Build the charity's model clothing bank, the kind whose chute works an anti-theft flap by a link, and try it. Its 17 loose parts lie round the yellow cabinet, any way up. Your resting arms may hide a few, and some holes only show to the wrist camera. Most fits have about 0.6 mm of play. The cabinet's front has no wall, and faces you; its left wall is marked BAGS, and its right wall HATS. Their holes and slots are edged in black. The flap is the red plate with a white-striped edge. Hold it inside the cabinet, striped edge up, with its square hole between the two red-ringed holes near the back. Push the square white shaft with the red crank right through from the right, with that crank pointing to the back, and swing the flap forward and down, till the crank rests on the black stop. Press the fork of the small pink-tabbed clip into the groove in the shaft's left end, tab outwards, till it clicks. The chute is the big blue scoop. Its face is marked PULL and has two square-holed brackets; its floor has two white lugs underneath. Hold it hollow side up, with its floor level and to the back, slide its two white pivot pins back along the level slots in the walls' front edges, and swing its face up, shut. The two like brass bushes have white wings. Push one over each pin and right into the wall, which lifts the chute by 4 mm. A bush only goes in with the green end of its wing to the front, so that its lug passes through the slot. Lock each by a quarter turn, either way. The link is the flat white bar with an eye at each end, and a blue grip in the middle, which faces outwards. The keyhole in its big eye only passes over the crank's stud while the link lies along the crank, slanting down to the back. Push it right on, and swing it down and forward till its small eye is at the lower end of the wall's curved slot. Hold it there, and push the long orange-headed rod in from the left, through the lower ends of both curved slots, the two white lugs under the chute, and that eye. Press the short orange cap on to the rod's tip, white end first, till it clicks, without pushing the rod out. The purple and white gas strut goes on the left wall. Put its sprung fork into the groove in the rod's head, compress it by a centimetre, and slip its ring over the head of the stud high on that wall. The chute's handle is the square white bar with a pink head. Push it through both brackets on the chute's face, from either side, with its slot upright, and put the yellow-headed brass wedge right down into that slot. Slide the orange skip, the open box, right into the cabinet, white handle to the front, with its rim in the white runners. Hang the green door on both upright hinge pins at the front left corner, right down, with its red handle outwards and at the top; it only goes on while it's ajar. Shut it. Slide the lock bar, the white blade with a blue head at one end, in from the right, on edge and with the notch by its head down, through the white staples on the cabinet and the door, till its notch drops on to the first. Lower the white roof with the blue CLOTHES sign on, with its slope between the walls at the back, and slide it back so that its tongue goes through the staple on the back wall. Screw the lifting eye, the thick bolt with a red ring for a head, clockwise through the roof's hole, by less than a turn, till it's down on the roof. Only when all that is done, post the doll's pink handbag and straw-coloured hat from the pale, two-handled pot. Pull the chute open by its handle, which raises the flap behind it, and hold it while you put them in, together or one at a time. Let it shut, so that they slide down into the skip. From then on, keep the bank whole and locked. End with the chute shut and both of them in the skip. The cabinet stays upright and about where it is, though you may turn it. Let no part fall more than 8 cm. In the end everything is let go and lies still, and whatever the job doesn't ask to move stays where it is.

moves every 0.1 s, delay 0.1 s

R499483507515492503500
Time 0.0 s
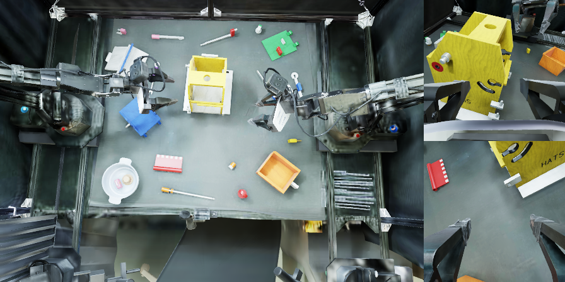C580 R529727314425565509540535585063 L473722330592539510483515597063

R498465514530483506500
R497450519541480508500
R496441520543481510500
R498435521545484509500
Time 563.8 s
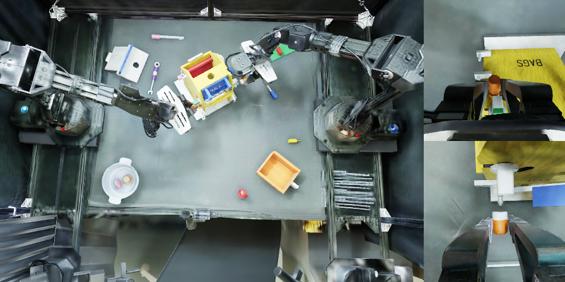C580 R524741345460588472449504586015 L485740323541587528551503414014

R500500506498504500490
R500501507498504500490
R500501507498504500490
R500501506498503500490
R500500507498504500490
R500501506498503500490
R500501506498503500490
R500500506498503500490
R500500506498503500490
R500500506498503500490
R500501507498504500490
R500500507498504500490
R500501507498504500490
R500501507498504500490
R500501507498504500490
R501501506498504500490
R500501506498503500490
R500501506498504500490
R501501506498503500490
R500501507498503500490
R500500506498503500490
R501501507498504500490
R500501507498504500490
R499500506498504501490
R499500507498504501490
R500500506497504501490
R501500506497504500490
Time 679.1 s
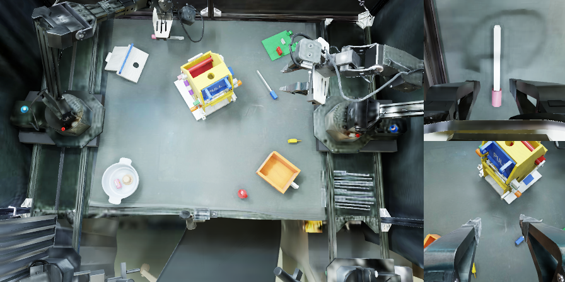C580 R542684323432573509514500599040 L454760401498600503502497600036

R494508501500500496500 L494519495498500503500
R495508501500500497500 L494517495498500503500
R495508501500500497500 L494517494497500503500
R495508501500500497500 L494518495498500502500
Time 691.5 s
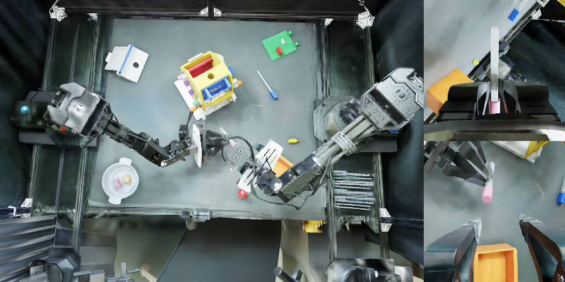C580 R523722283473579554559469574040 L516743297591526532503574432009

R491517503503503499500 L497503500
R492512507 L498502500
R494512510 L498502500
R496510508503501500500
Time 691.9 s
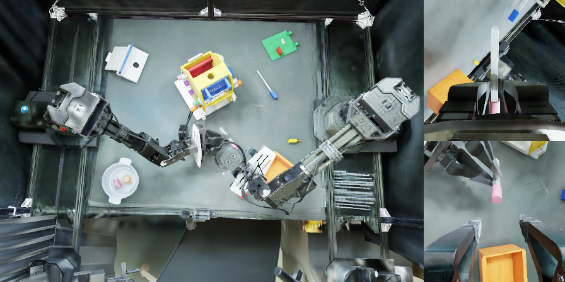C580 R521727282476579556561467572040 L516744297591526532503574433009

R498507506503501500500
R499506505504500500500 L499502500
R499504505504500500500 L499502499
R499504504503500499500
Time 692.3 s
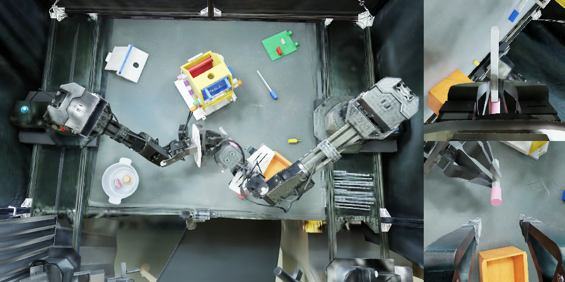C580 R521728283476579556561467572040 L516744297591526532503574433009

R498503503
R498504503503500500500
R498503503503501500500
R499504503503500499500
R498505503503500499500
R498503503
R498503503
R498503503
R498503503
R498503502
R498504502
R498504503503500500500
R498504503
R498503503
R498502504503500500500
R498503504503501500500
R499503503503500500500
R499503503503501500500
R498503503503500500500
R498504504
R496509507504501499500
R493515512505501499500
R491520515505501499500
R490521517505502499500
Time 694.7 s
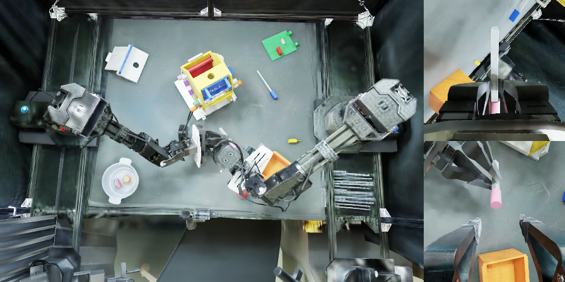C580 R520730284477579557561466571040 L516744297591526532503574433009

R493515513505502500500
R495513511504501500500
R496513511504501500500
R496513509504500499500
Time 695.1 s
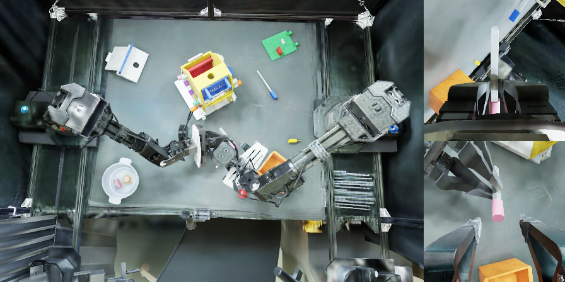C580 R517734288478578559563465570040 L516744297591526532503574433009

R496512511504501499500
R497511510503501500500
R498510509503500499500
R497510509503500499500
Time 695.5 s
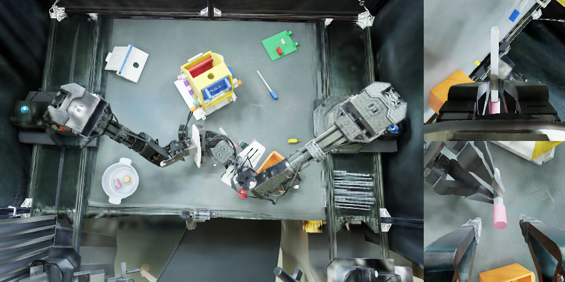C580 R516737289478577560563464569040 L516744297591526532503574433009

R497510510504500499500
R498510509504500499500
R498508508503500500500
R499506506
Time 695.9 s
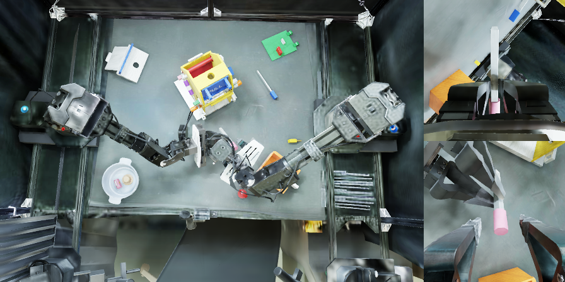C580 R516739291478577560563464569040 L516744297591526532503574433009

R499505505
R499503505503500500500
R500503505503500499500
R500504505503500499500
R499503504
R499503504
R499503504
R499504504
R499504504
R499503504
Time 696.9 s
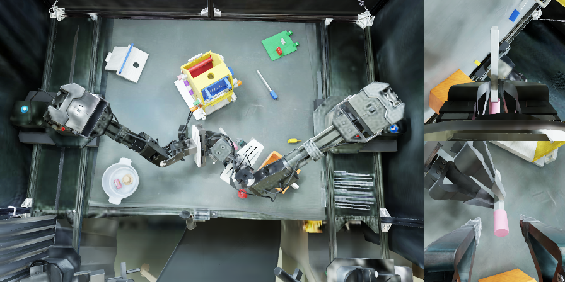C580 R516739291478577560563464569040 L516744297591526532503574433009

R500502503
R499501502
R500501502
R499500503
R499500503
R499501502
R499501502
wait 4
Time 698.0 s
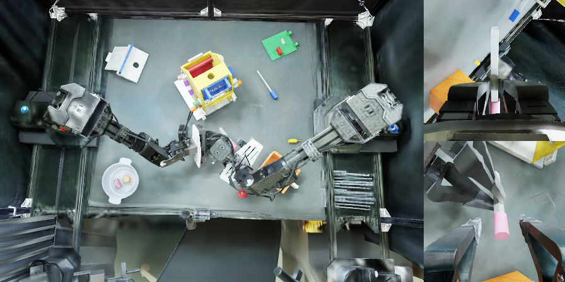C580 R516740292479576561562463569040 L516744297591526532503574433009

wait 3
R501498498
R501496497500500502500
R501497497
R501498497
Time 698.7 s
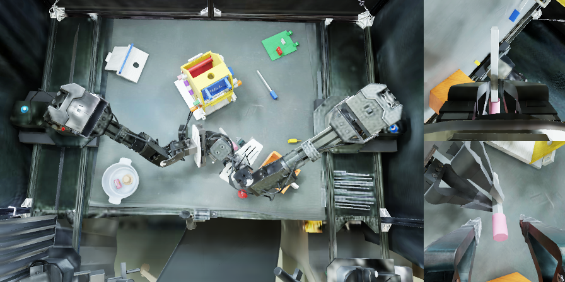C580 R516740292479576562563462568040 L516744297591526532503574433009

R502498497
R502498497
R502498497
R501497497
R502498496
R501498497
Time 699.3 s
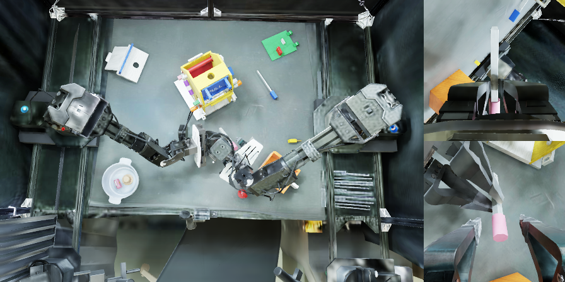C580 R516740292479575562564462567040 L516744297591526532503574433009

R500497498
R500497498
R500498498
R500498498
R500497499
R500498499
R501498498
R500497498
R500498499
R500497499
R500497499
R500498499
R499498498
R500498499
R500498498
R500498499
R500498499
R500499499500500500460
R501500499500500500460
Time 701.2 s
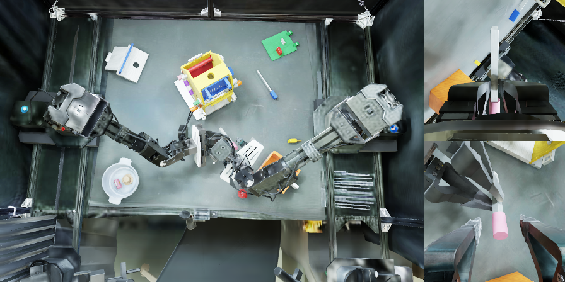C580 R516740292478575562563462568033 L516744297591526532503574433009

R501500499501500499475
R501500499500500499486
R501501499500500499487
R501500499500500499487
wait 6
L500500500500500500516
L499500501500500500516
